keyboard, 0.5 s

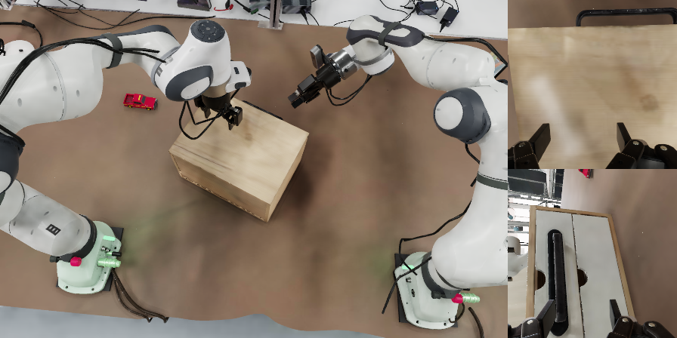R 140 1020 674, -80 36 -47, 27 93 25, 63. L -92 908 533, -1 100 -2, 88 0 -47, 76. Camera 1164, 1 92 39, 100 -1 0

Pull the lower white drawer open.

R> a36 f28 w3 k1 q2 j4 L> r1 w1
